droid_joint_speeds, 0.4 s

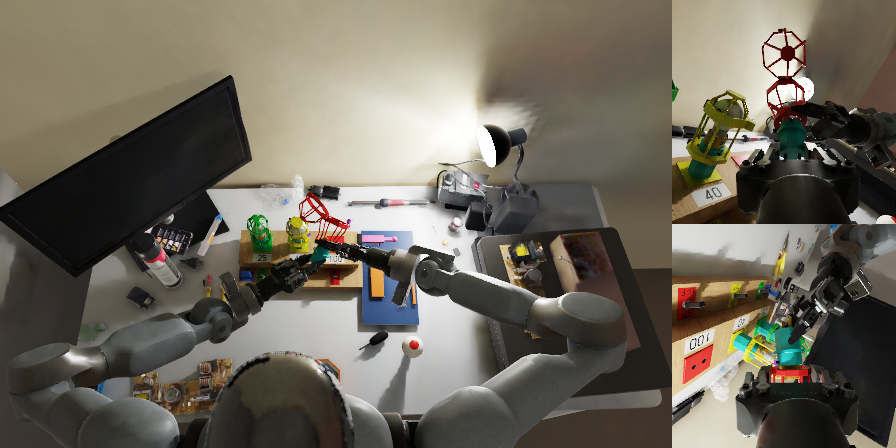R joints 3 34 -82 96 -56 2 30, 484 -42 182, 39 90 -21, -35 35 87, 54. L joints 36 -38 50 -98 -78 -22 15, 453 -31 160, 53 -85 -4, -73 -48 48, 34. Camera -20 -39 1305, 44 -3 -90, -2 -100 2

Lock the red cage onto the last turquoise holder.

[-0.01, 0.00, -0.01, 0.03, -0.01, -0.03, -0.01, 0.87, 0.00, 0.00, 0.00, 0.00, 0.00, 0.00, 0.00, 1.00]
